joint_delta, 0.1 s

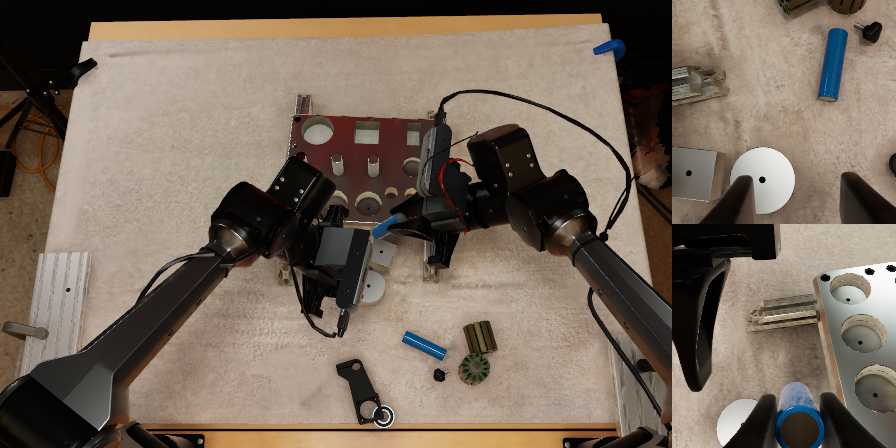R joints 25 84 -58 35 -42 -49, 301 -28 171, 9 78 -62, 99 -16 -5, 18. L joints -34 88 -62 56 29 61, 231 30 141, -11 -52 -85, -97 24 -2, 35. Camera -22 7 992, 36 6 -93, 1 -100 -6

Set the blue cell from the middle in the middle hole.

R492570365664577479482 L404506472540384446501
